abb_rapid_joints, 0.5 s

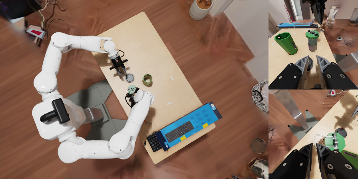R joints 21 -69 -42 -76 47 -15 69, 413 -60 166, -30 21 -93, 65 75 -4, 11. L joints 21 -31 2 -79 -51 -5 -57, 443 141 129, 6 -82 -57, -100 -6 -1, 21. Camera 388 -162 1407, 6 12 -99, 90 -43 0
T_ROB_R: MoveAbsJ [20.5,-69.2,-42.4,-76.5,46.7,-15.1,69.4], vmax, fine, tool0;
T_ROB_R: g_MoveTo 11.3;
T_ROB_L: MoveAbsJ [21.3,-31.2,1.8,-79.1,-51.1,-5.0,-56.9], vmax, fine, tool0;
T_ROB_L: g_MoveTo 20.6;

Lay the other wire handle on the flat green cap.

T_ROB_R: MoveAbsJ [19.6,-61.3,-42.0,-77.7,52.1,-13.6,65.9], vmax, fine, tool0;
T_ROB_R: g_MoveTo 9.8;
T_ROB_L: MoveAbsJ [17.1,-28.7,3.9,-74.3,-42.3,-6.0,-64.4], vmax, fine, tool0;
T_ROB_L: g_MoveTo 19.8;
